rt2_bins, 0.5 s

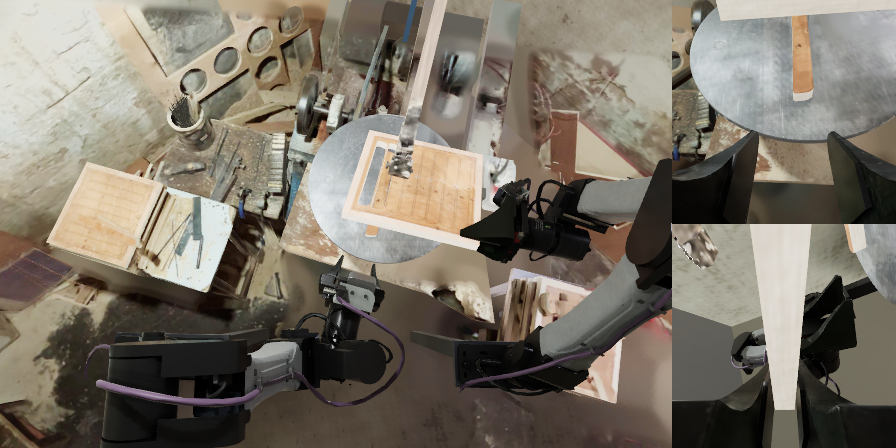R 221 -212 104, 24 97 -5, -43 5 -90, 15. L 171 -26 45, 96 -23 -18, -24 -97 -1, 55. Camera 80 2 773, 22 2 -97, 2 -100 -1

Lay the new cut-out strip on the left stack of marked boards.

0 128 128 129 129 129 128 255 128 128 128 128 128 128 95
